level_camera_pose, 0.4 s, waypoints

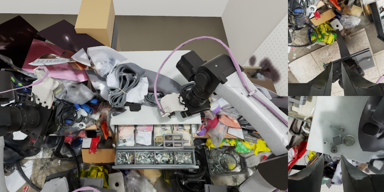R 184 611 274, -13 99 -3, -34 -2 94, 27. L -268 530 181, 22 88 42, 91 -3 -42, 14. Camera 1953, 1 88 47, 100 -1 0
R546653318487599497466498594027 L433633295522588542591497458014

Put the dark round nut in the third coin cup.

R547659319487599496466499594026 L433633295523588542591497458013
